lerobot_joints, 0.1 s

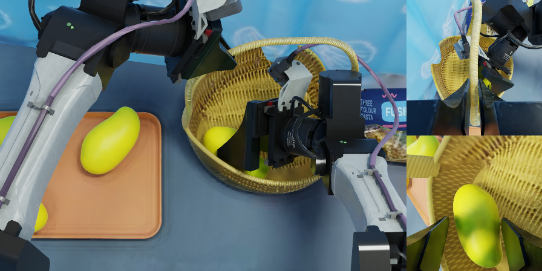R joints 9 115 68 -6 -48 4, 400 -32 51, 27 80 -53, 50 -59 -63, 71. L joints -13 115 114 -45 53 32, 448 0 254, 23 -87 -44, -94 -31 12, 9. Camera 58 -21 1047, 33 5 -94, 14 -99 0
{"right_j1.pos": 9.4, "right_j2.pos": 115.1, "right_j3.pos": 68.5, "right_j4.pos": -6.3, "right_j5.pos": -48.2, "right_j6.pos": 3.9, "right_grip.pos": 81, "left_j1.pos": -13.0, "left_j2.pos": 114.7, "left_j3.pos": 113.9, "left_j4.pos": -45.5, "left_j5.pos": 52.8, "left_j6.pos": 32.3, "left_grip.pos": 11}

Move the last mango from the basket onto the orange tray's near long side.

{"right_j1.pos": 10.4, "right_j2.pos": 115.9, "right_j3.pos": 67.5, "right_j4.pos": -3.3, "right_j5.pos": -45.9, "right_j6.pos": 5.9, "right_grip.pos": 81, "left_j1.pos": -13.0, "left_j2.pos": 114.7, "left_j3.pos": 113.9, "left_j4.pos": -45.5, "left_j5.pos": 52.8, "left_j6.pos": 32.3, "left_grip.pos": 0}
